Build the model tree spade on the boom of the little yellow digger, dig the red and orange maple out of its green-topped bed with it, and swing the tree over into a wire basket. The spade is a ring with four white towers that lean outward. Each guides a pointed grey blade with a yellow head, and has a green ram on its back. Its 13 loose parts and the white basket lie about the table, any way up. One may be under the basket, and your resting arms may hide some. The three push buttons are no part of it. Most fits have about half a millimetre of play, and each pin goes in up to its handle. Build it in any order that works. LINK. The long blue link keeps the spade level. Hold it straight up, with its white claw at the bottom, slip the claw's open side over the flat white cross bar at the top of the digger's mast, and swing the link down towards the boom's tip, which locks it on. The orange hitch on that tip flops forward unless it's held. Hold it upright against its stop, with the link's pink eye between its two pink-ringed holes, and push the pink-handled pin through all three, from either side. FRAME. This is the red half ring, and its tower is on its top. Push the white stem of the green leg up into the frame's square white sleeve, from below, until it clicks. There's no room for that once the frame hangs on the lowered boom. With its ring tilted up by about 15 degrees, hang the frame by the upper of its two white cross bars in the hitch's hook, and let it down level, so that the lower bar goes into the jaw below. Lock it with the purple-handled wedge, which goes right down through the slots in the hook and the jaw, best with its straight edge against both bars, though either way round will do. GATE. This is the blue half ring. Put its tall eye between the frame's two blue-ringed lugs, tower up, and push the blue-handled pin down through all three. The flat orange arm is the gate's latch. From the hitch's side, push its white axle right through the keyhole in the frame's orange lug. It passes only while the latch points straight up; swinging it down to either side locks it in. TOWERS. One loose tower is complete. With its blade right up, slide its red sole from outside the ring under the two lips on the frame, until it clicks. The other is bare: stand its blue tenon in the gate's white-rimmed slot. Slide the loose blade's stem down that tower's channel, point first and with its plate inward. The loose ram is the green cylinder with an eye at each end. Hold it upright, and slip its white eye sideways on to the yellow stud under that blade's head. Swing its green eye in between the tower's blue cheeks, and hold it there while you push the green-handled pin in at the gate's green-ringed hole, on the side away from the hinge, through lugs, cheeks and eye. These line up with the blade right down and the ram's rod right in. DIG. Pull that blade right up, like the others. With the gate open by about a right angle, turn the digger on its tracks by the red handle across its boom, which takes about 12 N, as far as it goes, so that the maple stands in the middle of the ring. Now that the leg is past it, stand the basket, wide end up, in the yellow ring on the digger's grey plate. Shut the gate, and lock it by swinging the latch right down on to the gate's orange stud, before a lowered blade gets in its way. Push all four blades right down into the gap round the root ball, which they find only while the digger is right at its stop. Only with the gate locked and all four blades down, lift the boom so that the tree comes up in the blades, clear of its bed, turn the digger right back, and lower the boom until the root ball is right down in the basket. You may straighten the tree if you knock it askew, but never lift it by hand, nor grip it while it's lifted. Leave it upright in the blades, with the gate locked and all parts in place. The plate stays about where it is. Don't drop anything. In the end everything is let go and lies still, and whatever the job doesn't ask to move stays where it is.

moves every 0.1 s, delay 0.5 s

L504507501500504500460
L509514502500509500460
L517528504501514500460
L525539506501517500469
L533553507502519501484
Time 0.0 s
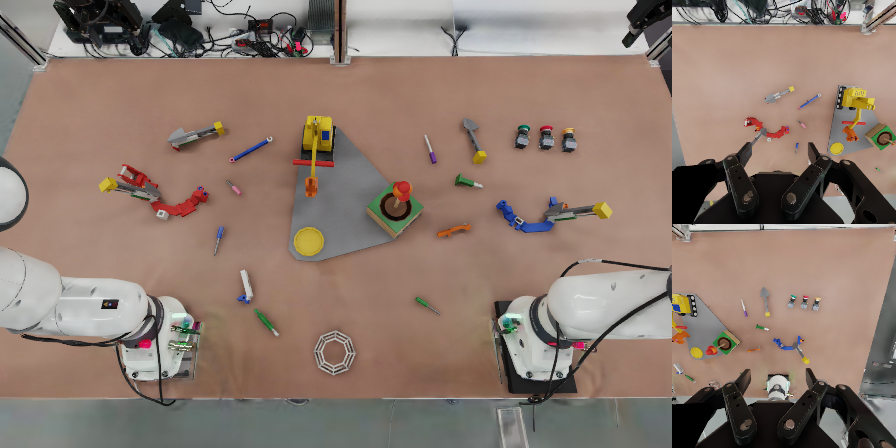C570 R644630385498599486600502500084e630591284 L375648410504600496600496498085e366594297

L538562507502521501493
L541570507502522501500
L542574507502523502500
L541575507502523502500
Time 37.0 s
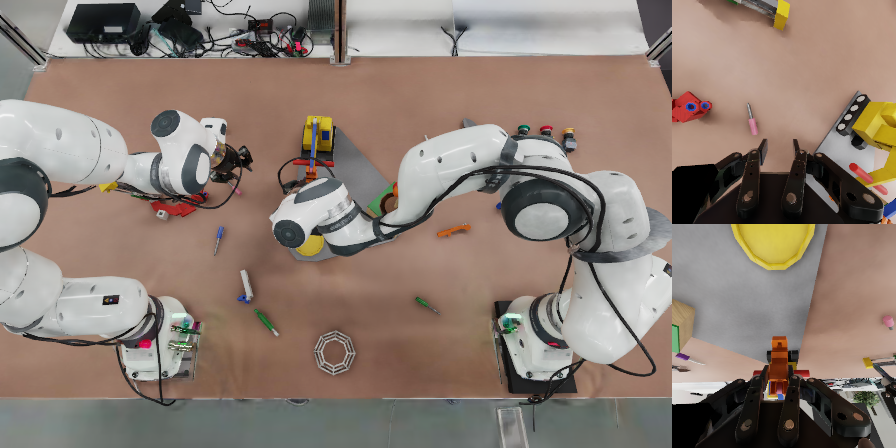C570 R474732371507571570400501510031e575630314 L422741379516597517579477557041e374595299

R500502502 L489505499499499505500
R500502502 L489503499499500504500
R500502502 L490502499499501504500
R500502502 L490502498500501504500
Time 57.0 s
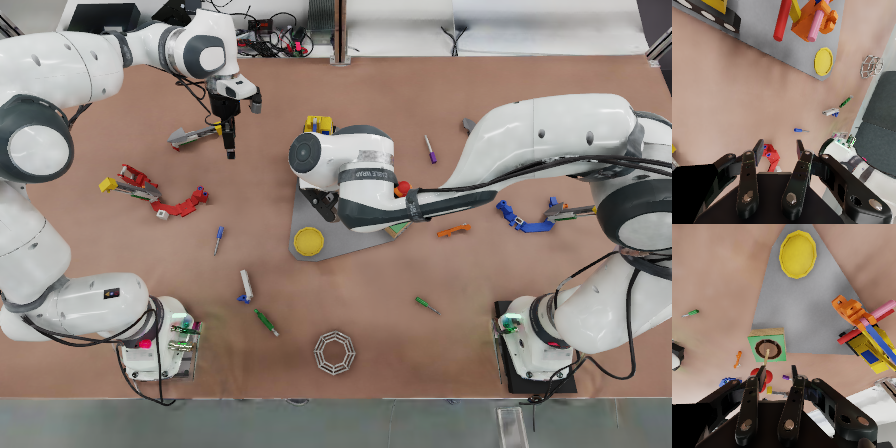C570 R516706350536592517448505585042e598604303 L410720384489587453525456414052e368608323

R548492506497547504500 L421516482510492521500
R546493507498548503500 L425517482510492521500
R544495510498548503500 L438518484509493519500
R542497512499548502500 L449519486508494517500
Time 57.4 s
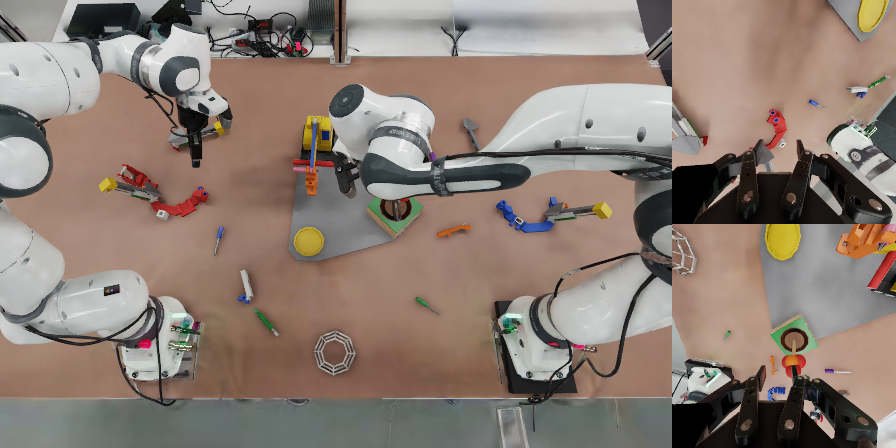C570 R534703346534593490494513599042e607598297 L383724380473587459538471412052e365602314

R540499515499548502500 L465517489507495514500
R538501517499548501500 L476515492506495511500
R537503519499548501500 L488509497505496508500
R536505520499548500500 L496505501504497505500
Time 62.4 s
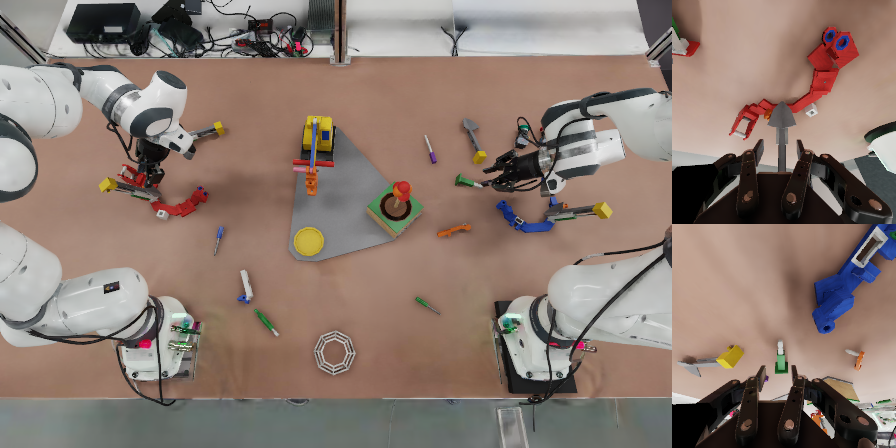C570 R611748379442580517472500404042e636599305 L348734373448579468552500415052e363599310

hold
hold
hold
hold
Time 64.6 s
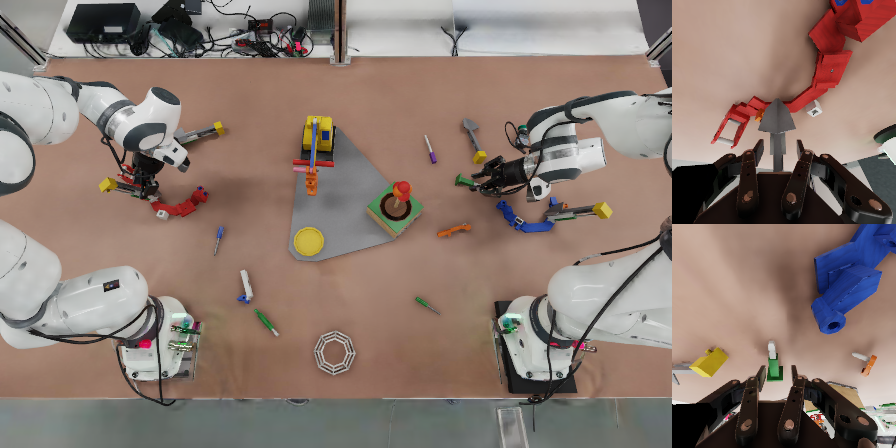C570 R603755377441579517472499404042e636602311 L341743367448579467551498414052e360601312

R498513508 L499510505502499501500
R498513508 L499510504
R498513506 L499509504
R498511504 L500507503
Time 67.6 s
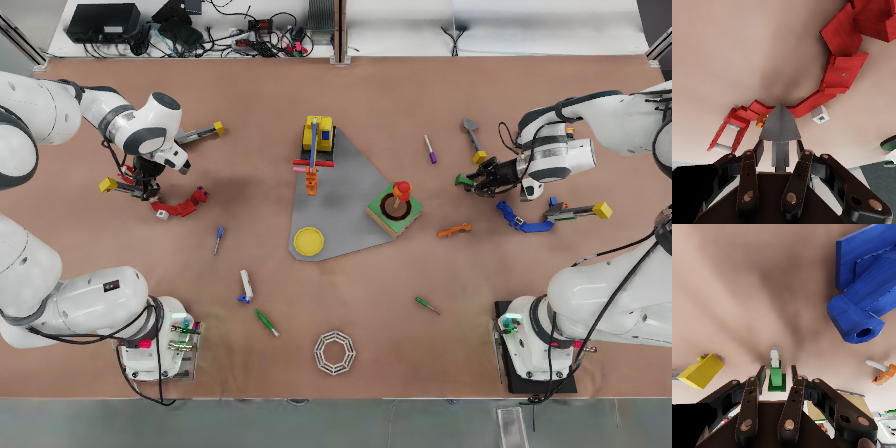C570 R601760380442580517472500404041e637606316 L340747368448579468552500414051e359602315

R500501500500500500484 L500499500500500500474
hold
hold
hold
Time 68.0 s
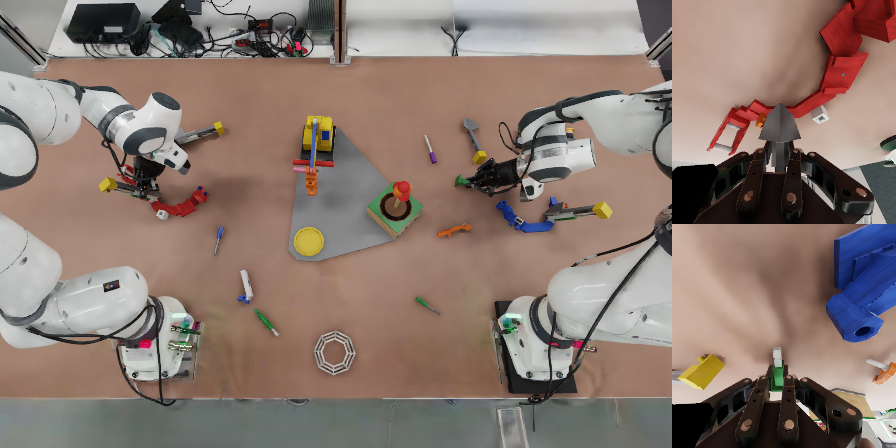C570 R602760380442580517471499404016e637606316 L340747368448579468552500414026e359602315

hold
R500495500 L500493500
R500488500 L500487500
R500479500 L500478500
R500471499 L501470500
R501471497 L503469499
R502473495 L504471498
R502482494 L505480496
R502490493 L505488494
R502497494 L505495493499499497490
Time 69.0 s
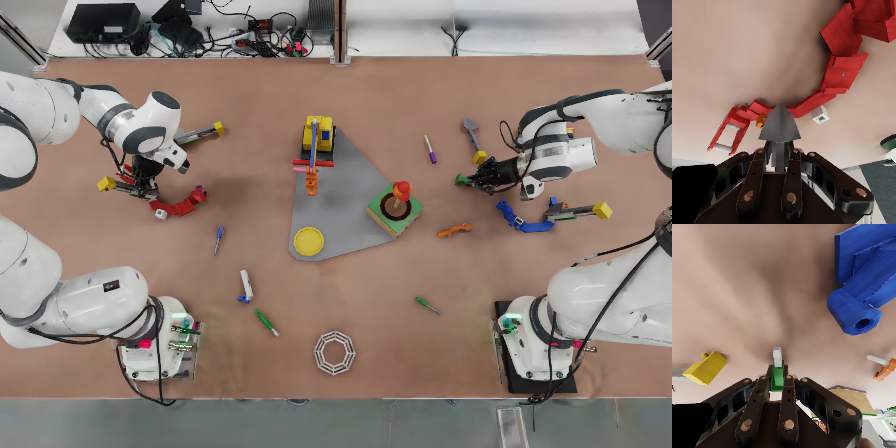C570 R601757381441579518470499405016e636604314 L339744369446578468552501414026e359601313

R501500494 L505498492499499497490
R501501495 L505499492499499497490
R501500496 L505499493499499497490
R501500498 L504498495
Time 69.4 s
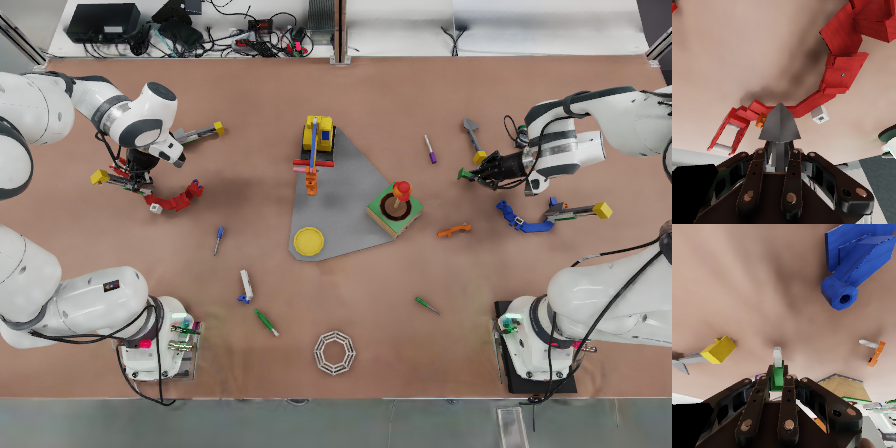C570 R601750381441579519470500405016e634601309 L338737370445578470551503414026e361599309

L502497497
L501497499
hold
hold
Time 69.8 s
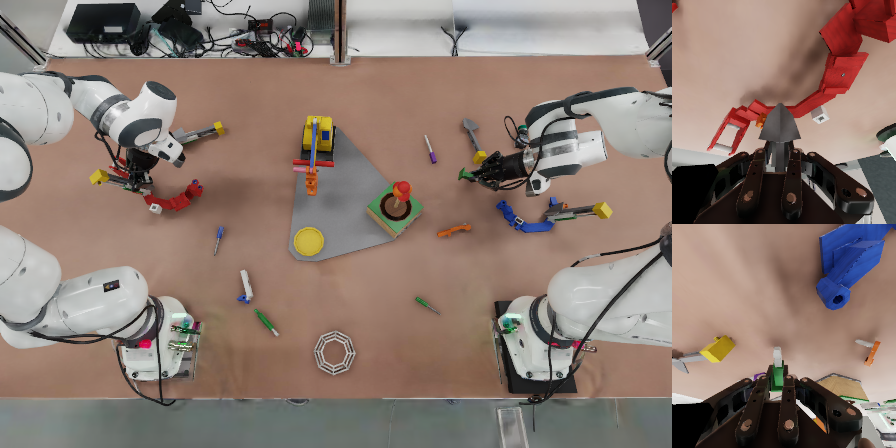C570 R601750380442579518471500404016e634600308 L339737369446578469552501415026e361599308

L500502501
L501503501
L501503501
L500503501
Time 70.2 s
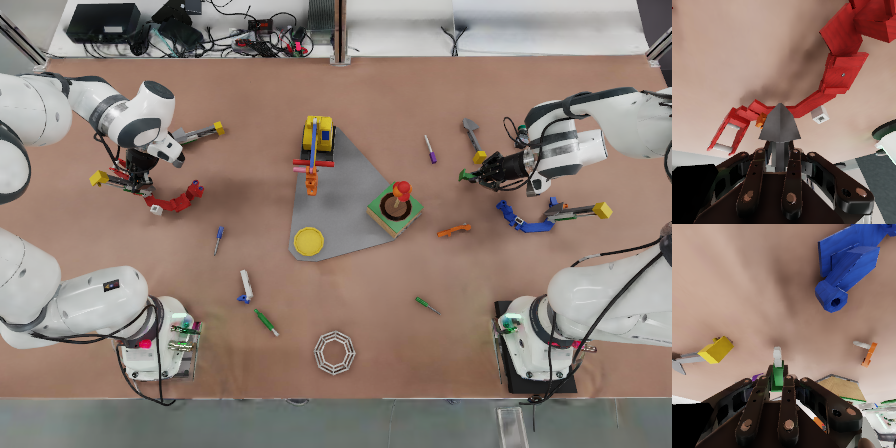C570 R602751380442580517471499404016e634600308 L340736368447579468552500415026e361598307

L500502501
L500502501
hold
hold
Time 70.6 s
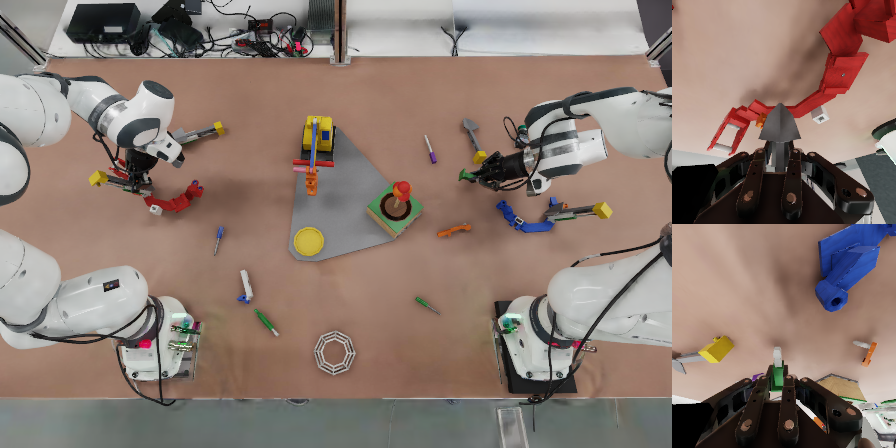C570 R602750380442580517471499404016e634600308 L340736368448579468552500415026e361598307

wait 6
R496494503500498500490
R492487507499495499490
R483475514498490498490
R476464522498487497490 L499500502
R461454525498481495490 L499499502
R449450525498475494490 L499499502
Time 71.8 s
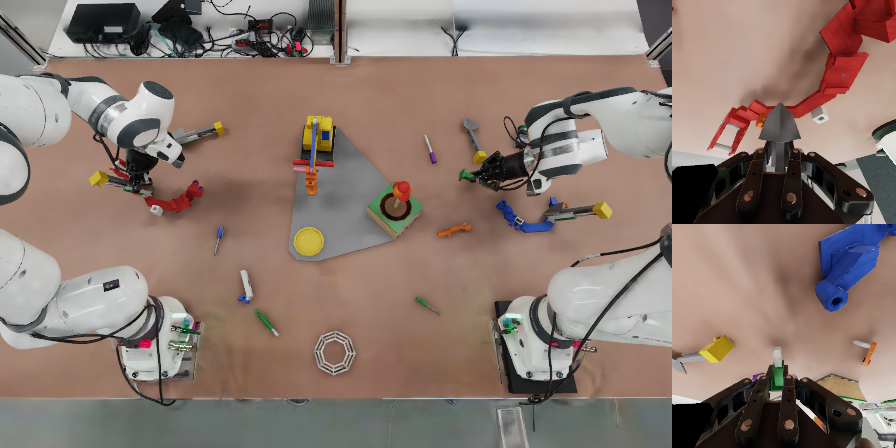C570 R601750380442580516472499404016e633600307 L340736368448579468552500415026e361598307

R436452517498470491490 L499499502
R428456512498467489490 L499499502
R422466504500465486490
R417473499501464485490
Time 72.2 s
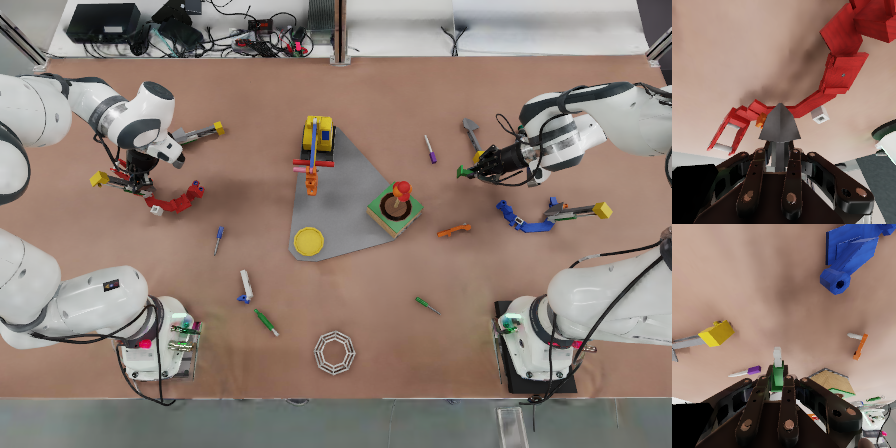C570 R597744382442581507483496402016e632599305 L340737367448579468552500415026e361598307

R415481493503464484490
R413487490503464484490
R412495488505465483490
R411500487507466483490
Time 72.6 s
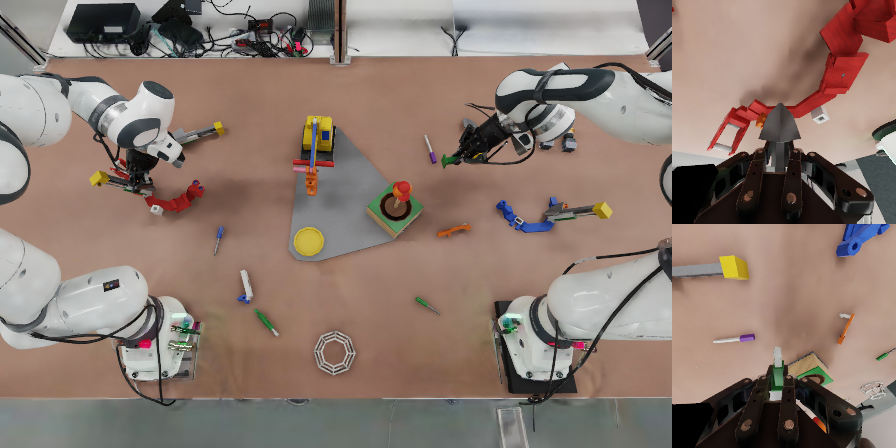C570 R580729384453587487514492401016e626597302 L340736368448579469552500415026e361598307

R410505485510467484490
R409508483511468485490
R409511480514468486490
R409512477515469487490
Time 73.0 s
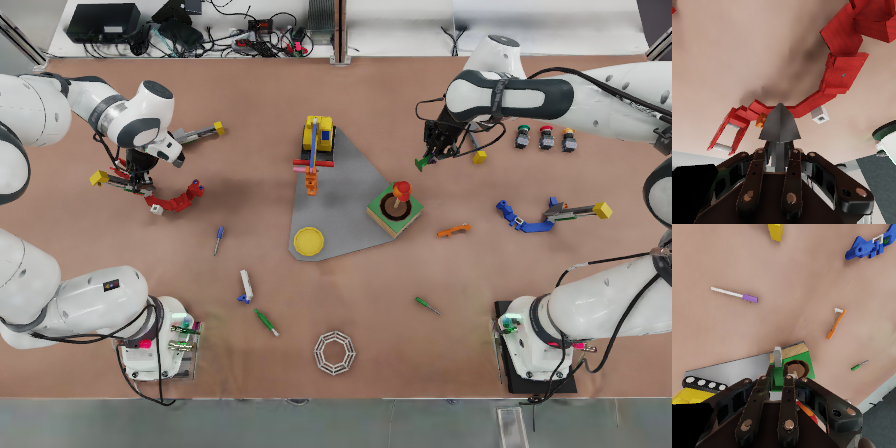C570 R554720377485596477551487415016e616598302 L340736368448579469552500415026e361598307

R410515474518469488490
R410517472519470489490
R411520470521470492490
R411522468522470493490
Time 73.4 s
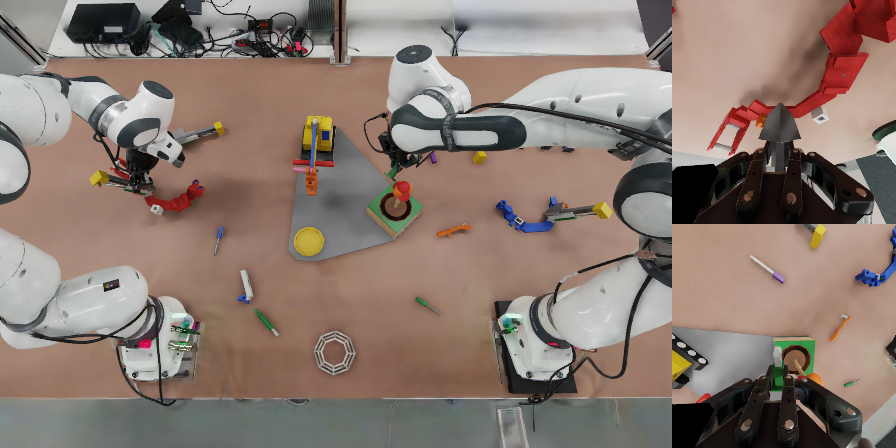C570 R530718370511599490574485435016e605602304 L340737368448579468552500415026e361598307

R413526467523470496490
R414528465524470497490
R415532463524470500490
R415535461524469502490
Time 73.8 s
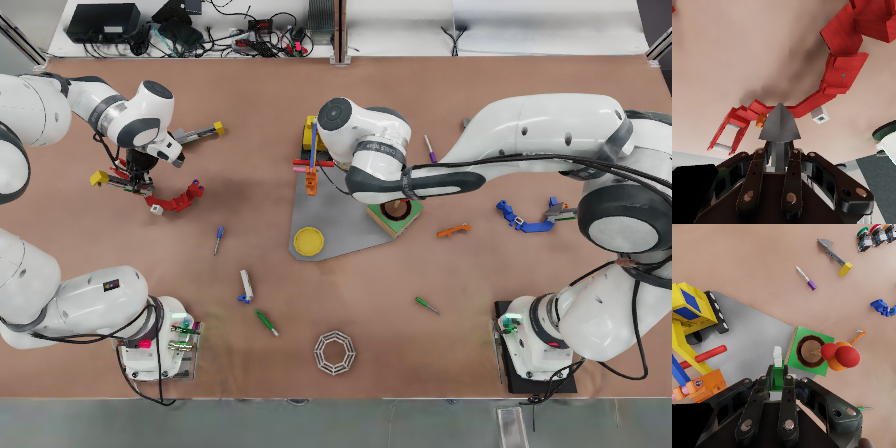C570 R506719360524595520590486458016e591608302 L340737368448579468552500415026e361598307

R416540458523468505490
R418544456522467507490
R424548456520468508490
R431551456518470508490
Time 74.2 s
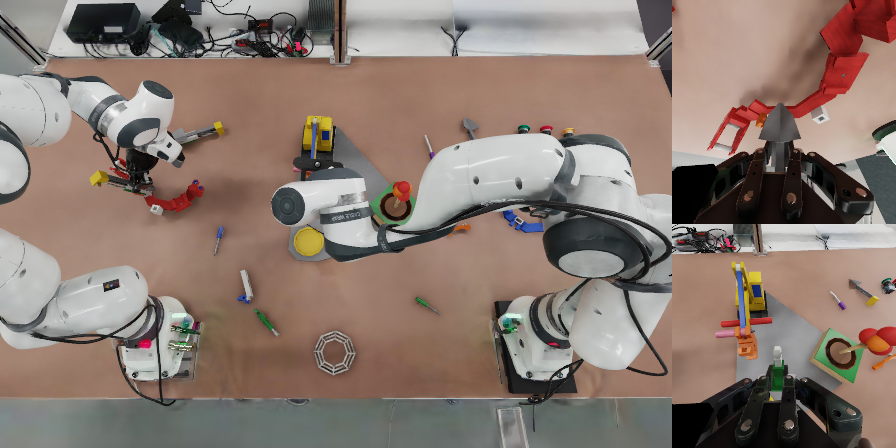C570 R483723349517583554598490484016e578614296 L340736368448579468552500415026e361598307

R444553463513475507490
R454553468509479506490
R468552480504486503490
R479550488501491500490
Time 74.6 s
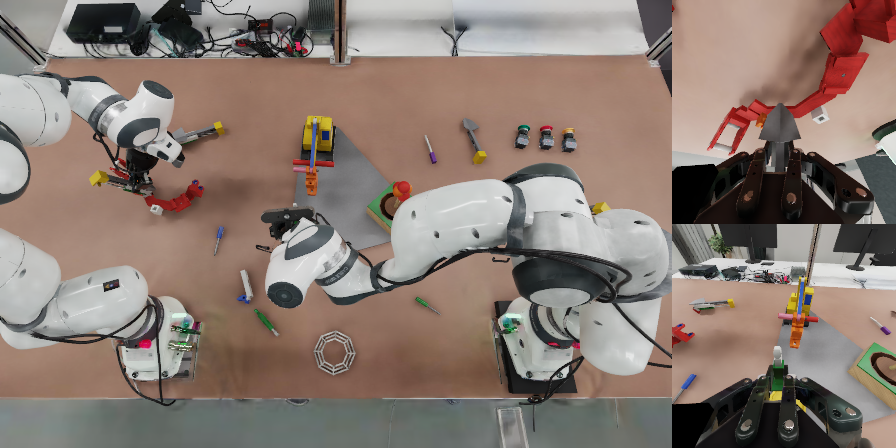C570 R460729337490563577599497515016e567622288 L340736368448579468552500415026e361598307

R487546494499495499490
R490543496498497498490
R492536496497498498490
R493530495497498498490
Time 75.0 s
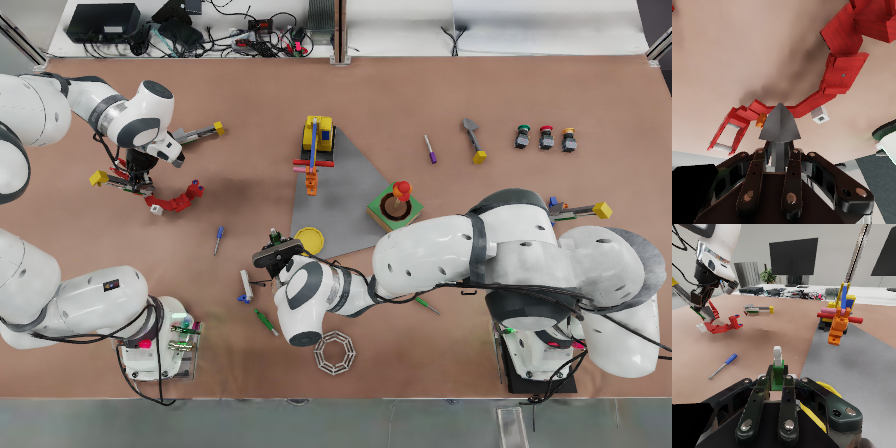C570 R448738328469550581594501535016e560629283 L340736368448579468552500415026e361598307

R493525494497498498490
R494523494497498498490
R495523494497498498490
R495523494497498498490
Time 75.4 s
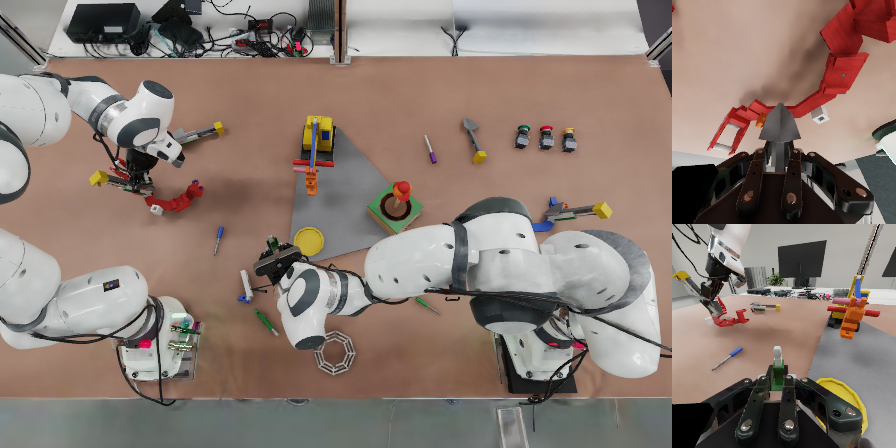C570 R445745327465547581592501539016e557635282 L340736368448579468552500415026e361598307

R496521496497498498490
R497516498
R497508500
R498501500
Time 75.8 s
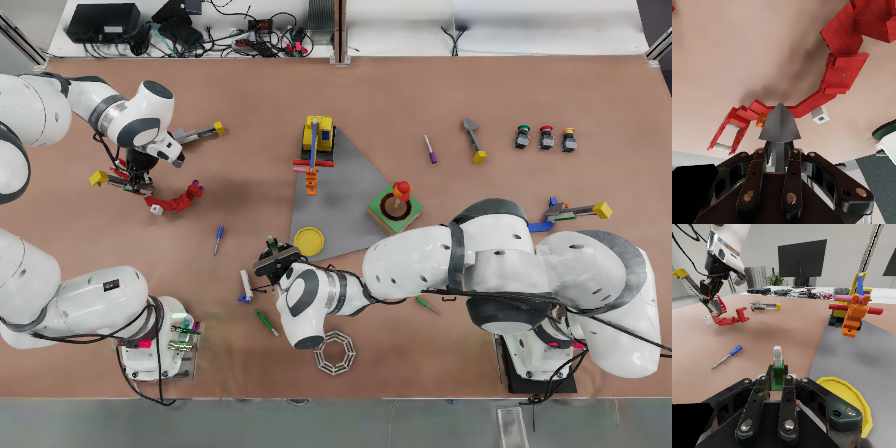C570 R445746327465547581592502539016e556637282 L340736368448579468552500415026e361598307

R499497500
R501496500
R502497500
R503497500
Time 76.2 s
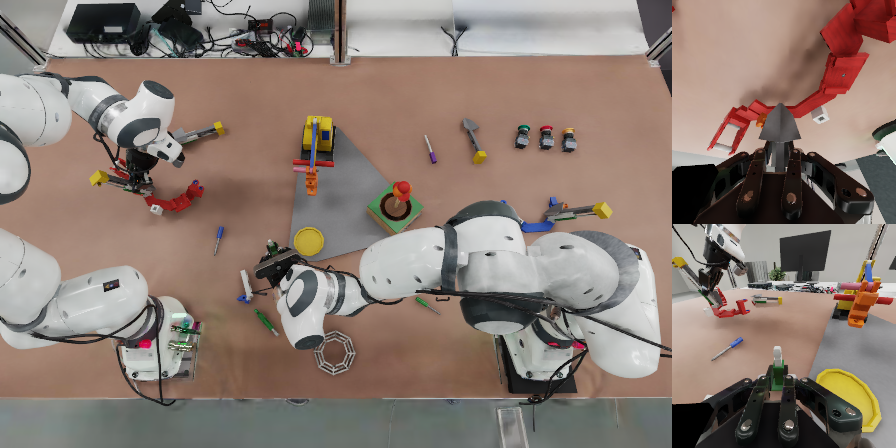C570 R444753326464550579591502540016e555639282 L340736368448579468552500415026e361598307

R503498500
R503498500
R503498500
R503498500
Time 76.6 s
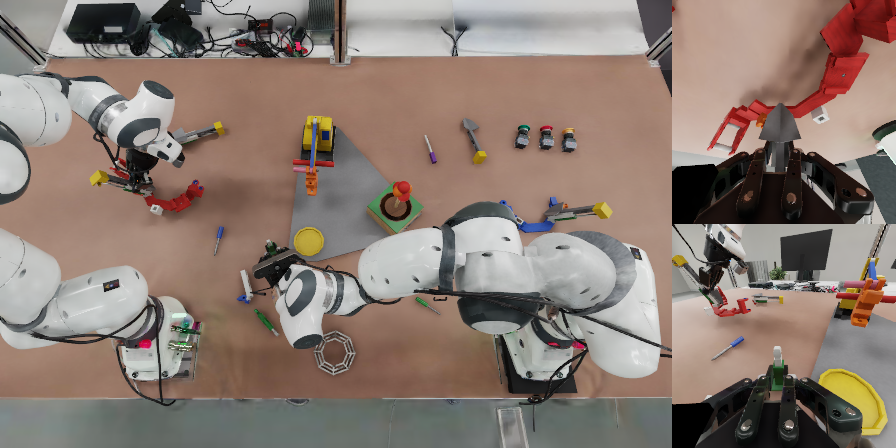C570 R443752326464550579591502541016e555640283 L340736368448579468552500415026e361598307

R503498500
R503498500
R504499500
R504500500
R503501500
R502501499
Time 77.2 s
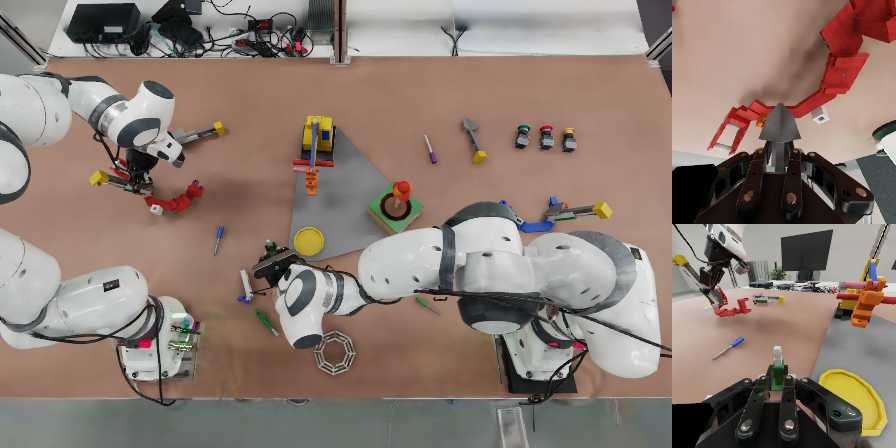C570 R443752326464550579591501541016e555640283 L340736368448579468552500415026e361598307

hold
hold
hold
hold
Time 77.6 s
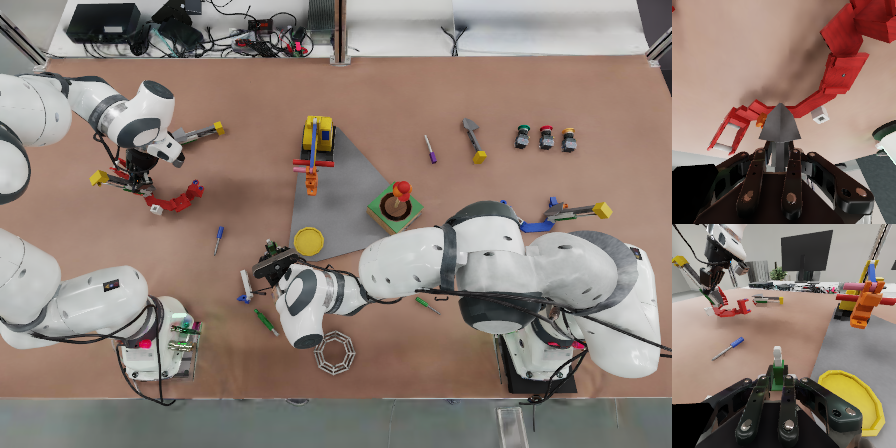C570 R443752326464550579591501541016e555639283 L340736368448579468552500415026e361598307

hold
R500503501
R500506501
R500507501
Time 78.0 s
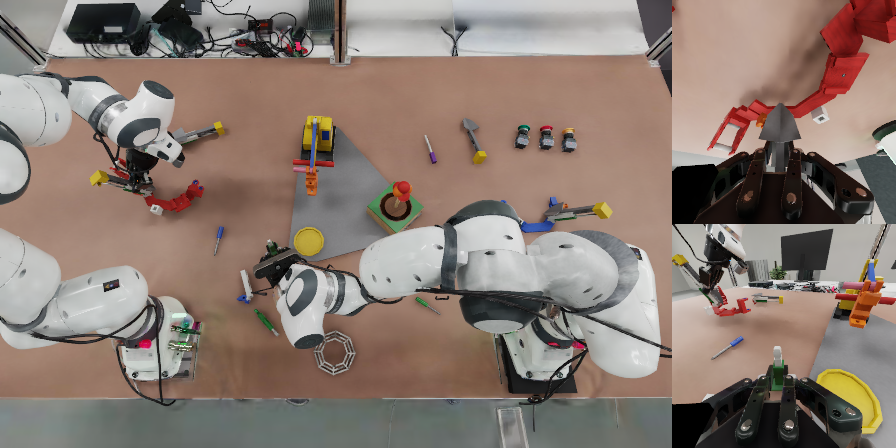C570 R444752326464550579591501541016e555639283 L340736368448579468552500415026e361598307

R499509500
R498510500
R498512500
R497513500
R497512501
R496511501
R495509501
R495507501
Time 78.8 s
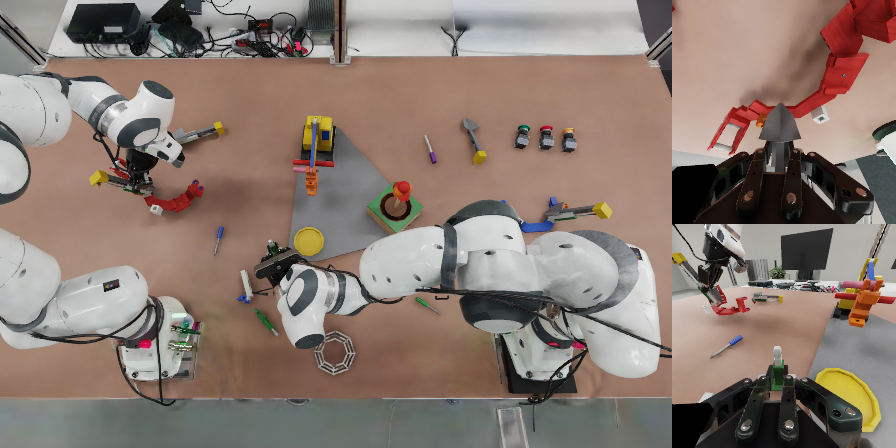C570 R444753326464550579591500541016e555639283 L340736368448579468552500415026e361598307

R495507501
R495507501
R495507501
R494505501
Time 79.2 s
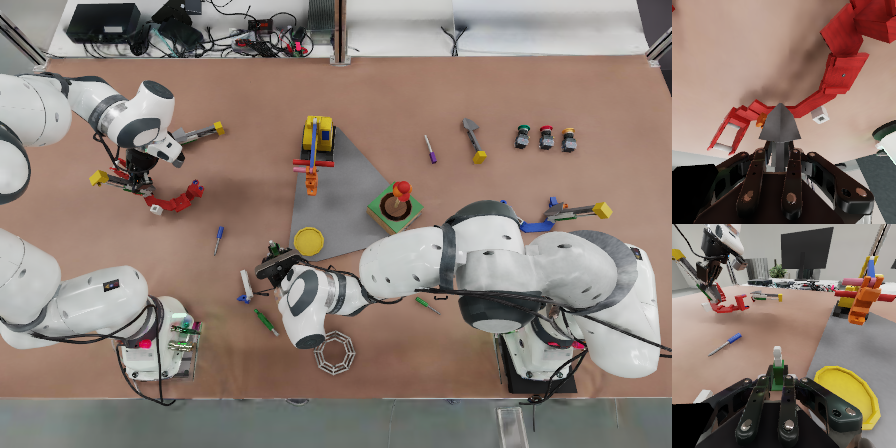C570 R445754325465551579591500541016e555640283 L340736368448579468552500415026e361598307

R495503501
R497503501
R500500500
R500500500
hold
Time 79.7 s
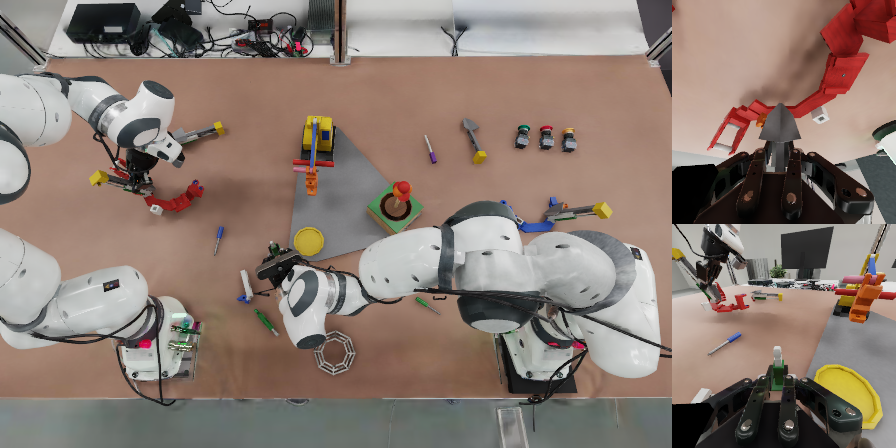C570 R444755326464550579591501541016e555641283 L340736368448579468552500415026e361598307

hold
R501500500500500500514
R501500500500500500512
R501500499500500500512
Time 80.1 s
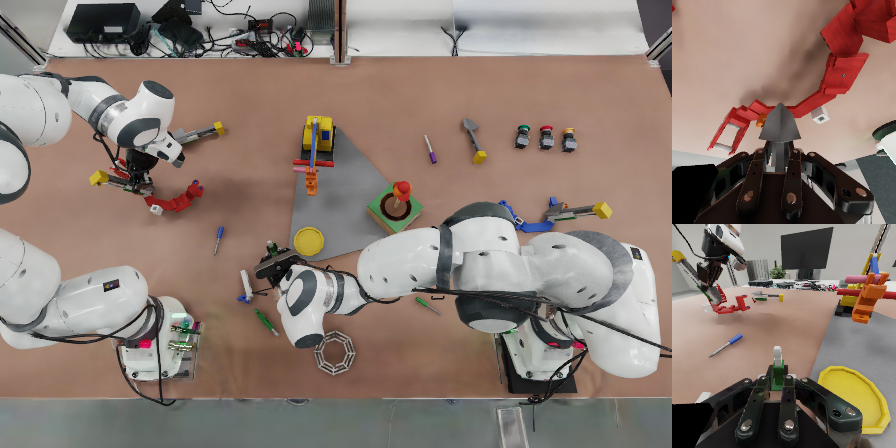C570 R443755326464550579591501541016e554641283 L340736368448579468552500415026e361598307

R501499500500500500505
R500497500
R499495500
R500495500
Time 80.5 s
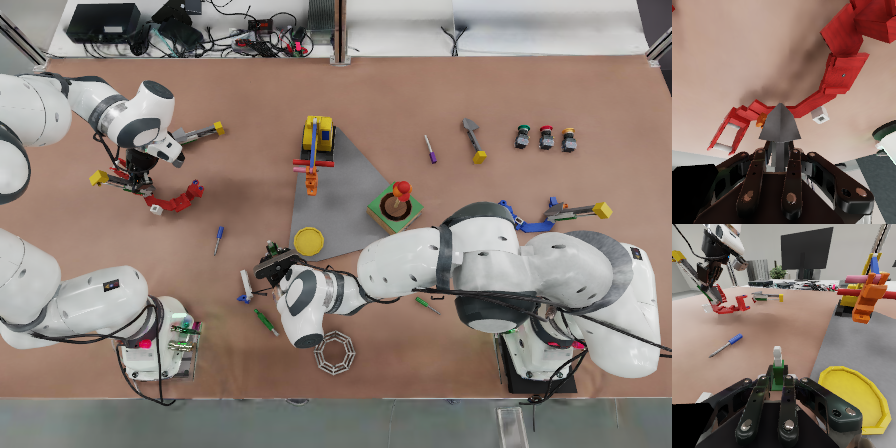C570 R443755326464550579591502541022e554642283 L340736368448579468552500415026e361598307

R500496500
R501497500
R501497500
R501497500
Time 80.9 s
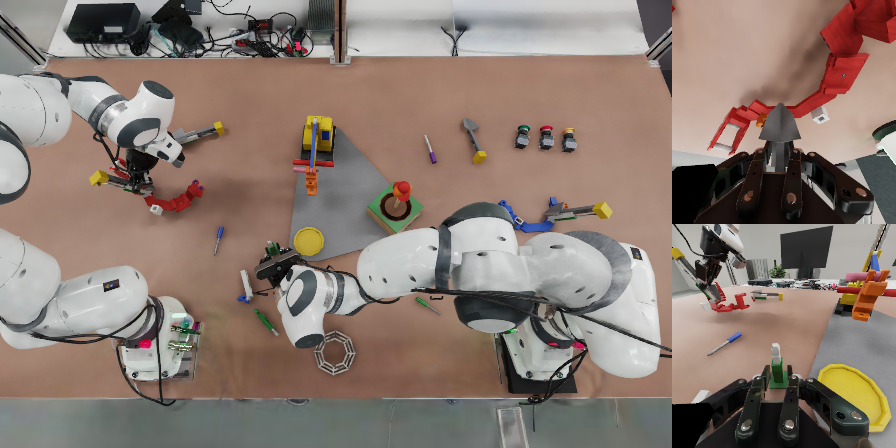C570 R444756326464550579591501541028e554642283 L340736368448579468552500415026e361598307

R501497499
R501497499
R501498499
R502499499
R502500499
R502500499
R502500499
R502500499
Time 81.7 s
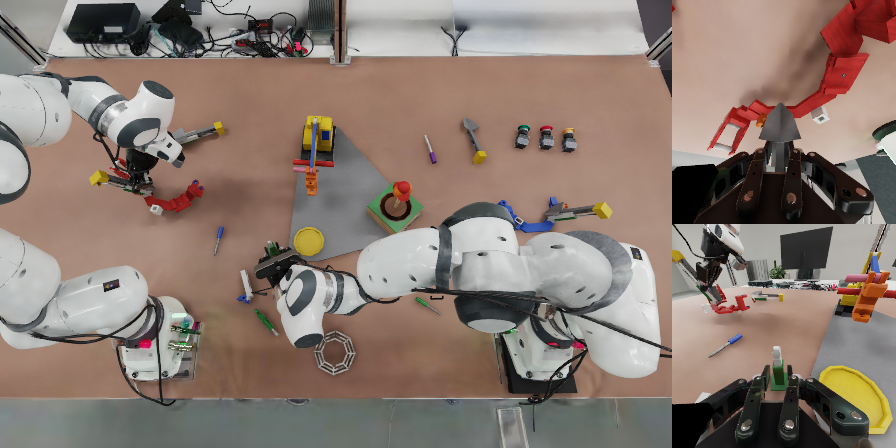C570 R443755326464550579591502541028e554642283 L340736368448579468552500415026e361598307

R502500500
R502500500
hold
hold
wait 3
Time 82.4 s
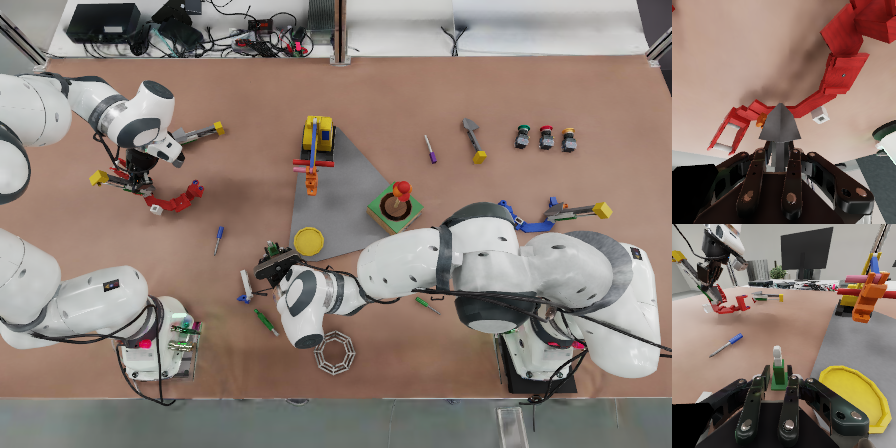C570 R443755326464550579591502541028e554641283 L340736368448579468552500415026e361598307

R503496493
R506492487
R510486479
R514481475
R515474482499502500510
R515469492499503499510
R516459509497504498510
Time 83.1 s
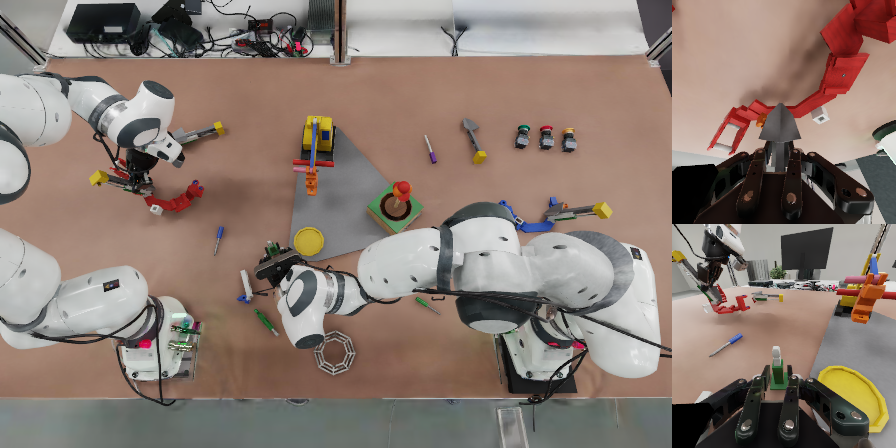C570 R444754325463550579591501542028e555640282 L340736368448579468552500415026e361598307

R516453521496505497500
R528449535494505496500 L508498498500504500490
R538448544492505496500 L515496496500507500490
R552453550491504495500 L530491493500511500490
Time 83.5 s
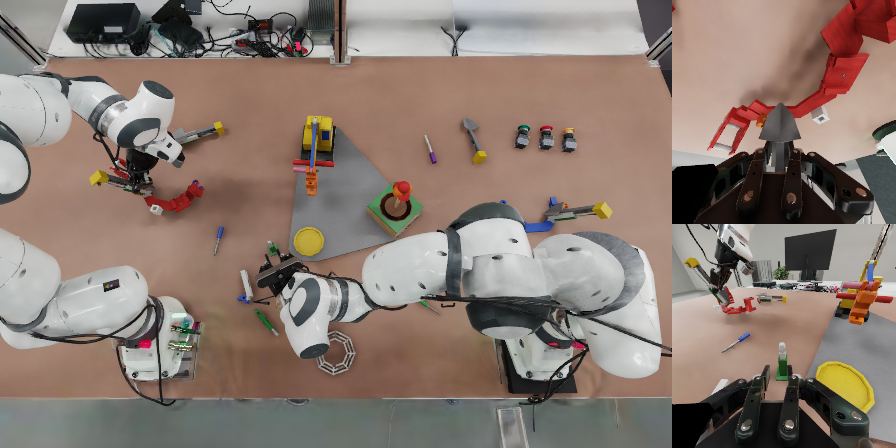C570 R445750319462550577590502543033e557635281 L340736368448579468552500415026e361598307

R561458553490504495500 L541486490500514500490
R568465552490504495500 L555479485500517500490
R571469550491504495500 L564472481501518500490
R573474549491503495500 L571468476501518500490
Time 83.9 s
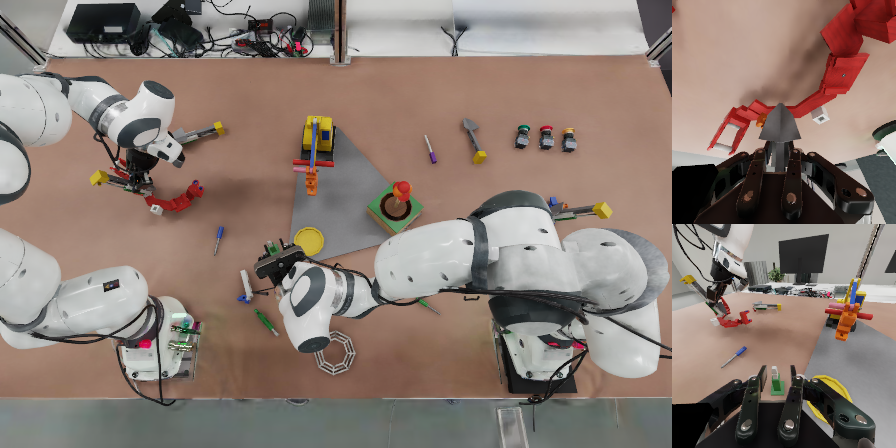C570 R450734327465553578592503539038e565624283 L341736368447579469551500414026e362598307

R573478549492503495500 L576465472500517500490
R573481549492503496500 L577465471500517500490
R573484549492504496500 L576467471499517499490
R572487548492504496500 L576470472499517499490
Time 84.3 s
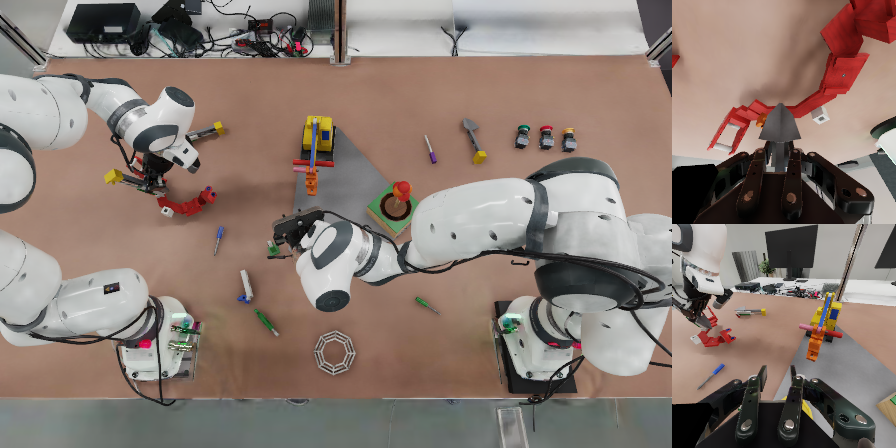C570 R467722344470560574594503535038e579610288 L355735367443579477537500407026e367597304

R572489548492503496500 L575472473498516499490
R571492547492503497500 L576473474498516499490
R571494547492503497500 L578473477497516499490
R572498546493503497500 L580475478497516498490
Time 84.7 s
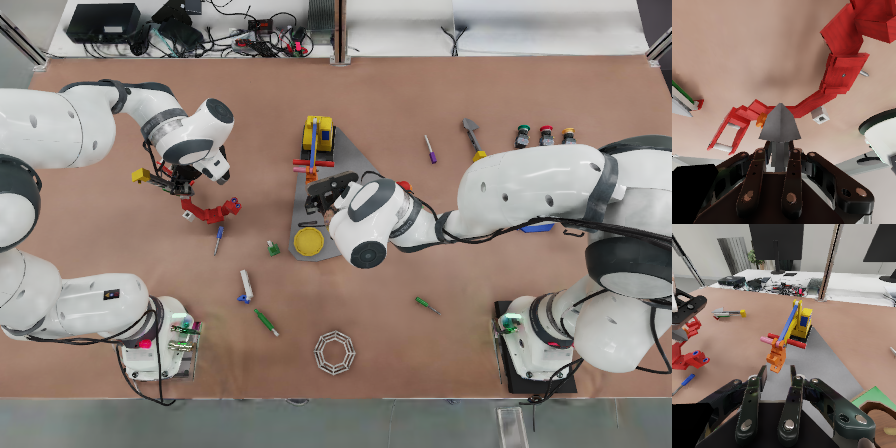C570 R489716360475567570595503531038e593601290 L380727361439579489520502402026e374594295

R572501545493503497500 L582477478497515498490
R572506544493503497500 L582483477496515498490
R572509543493503497500 L581489477495515499490
R572515541493503497500 L572497480495513499490
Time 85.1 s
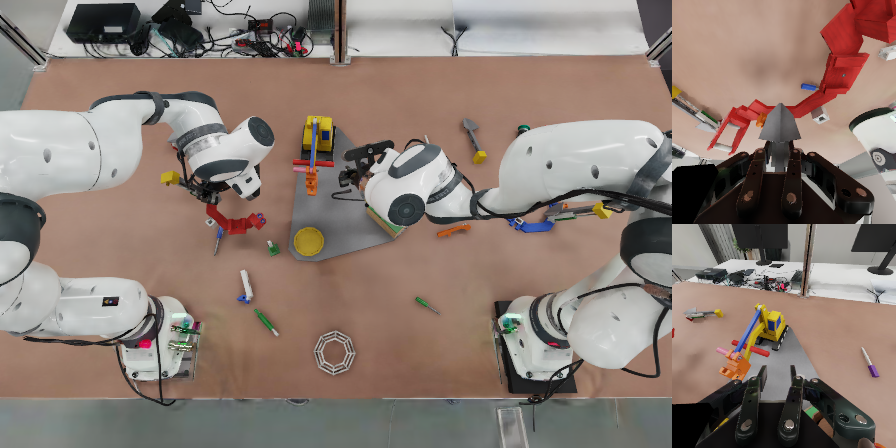C570 R509715373479572566596502528038e602597290 L400722355438578500504503400026e379593289

R571520538493502497500 L564502486496513500490
R570530533493502497500 L549512492496511500490
R568539529493502497500 L538518495497510500490e517515532
R560551521493502497500 L523522497497506500490e514513526
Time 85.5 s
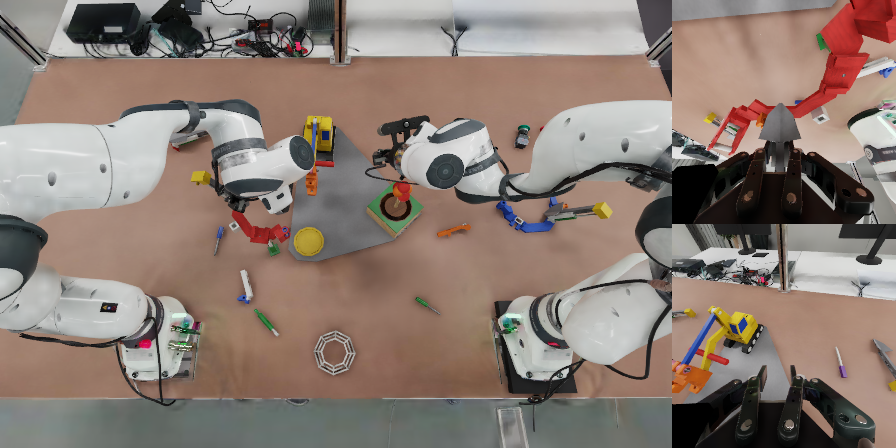C570 R536717388484578560597502523038e611595292 L426714348440578514482504402026e383594289

R552559514494501497500 L513522499498503500490
R538559507495501498500 L507520501
R526554505496501499500 L506518503
R513542509 L506512503
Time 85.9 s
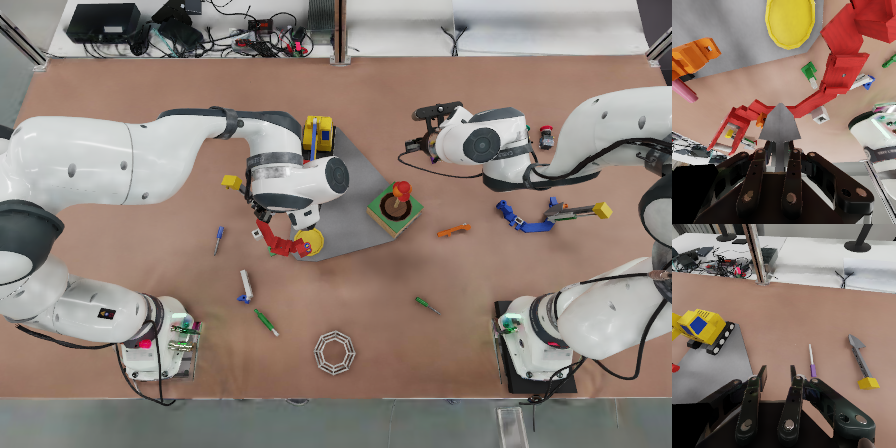C570 R560723396489583555598501519038e615596297 L442715344442579521469502405026e387597296

R505532511 L506507503
R498520514 L506502502
R495511516 L507500502
R494506517 L506499502
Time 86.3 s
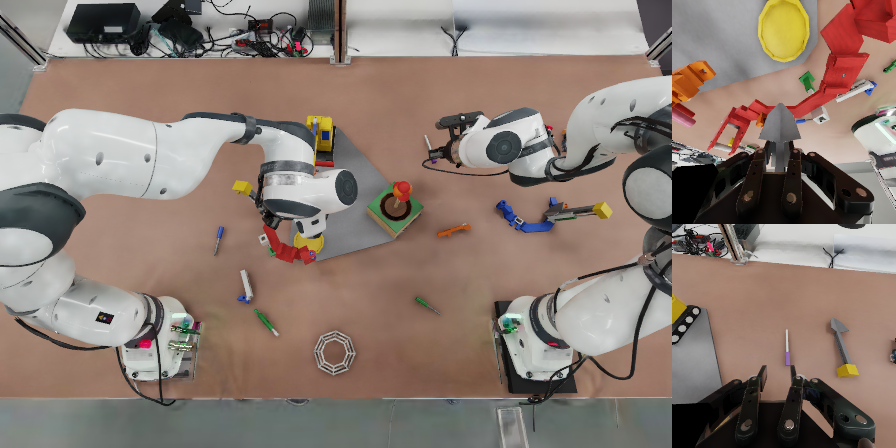C570 R577739394492586550599499517038e615599304 L443721343441578521466500406026e390599301

R493503517 L504499501
R493503516
R495504515
R497505511
